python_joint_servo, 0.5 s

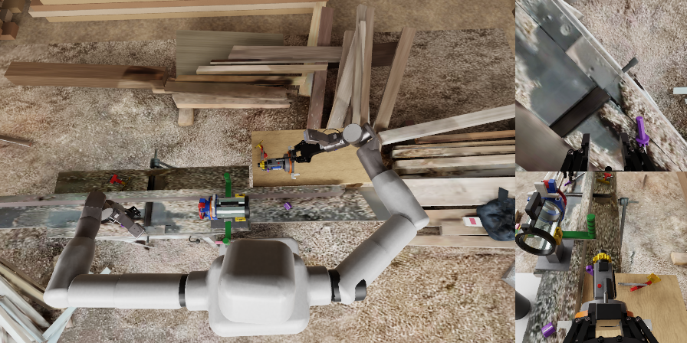R joints 83 53 -92 -71 52 0 71, 476 -155 283, -4 80 -60, 100 5 0, 26. L joints -107 87 140 -80 24 -45 -46, 279 550 83, -3 -6 -100, -75 66 -1, 36. Camera 55 -8 1349, 32 0 -95, -3 -100 -1
right.servo_j([1.440, 0.930, -1.611, -1.246, 0.912, 0.000, 1.241])
right.gripper.move(0.026)
left.servo_j([-1.873, 1.524, 2.441, -1.388, 0.417, -0.785, -0.795])
left.gripper.move(0.036)

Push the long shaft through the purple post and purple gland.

right.servo_j([1.495, 0.930, -1.698, -1.245, 0.957, -0.024, 1.223])
right.gripper.move(0.000)
left.servo_j([-1.826, 1.568, 2.480, -1.242, 0.394, -0.753, -0.713])
left.gripper.move(0.035)
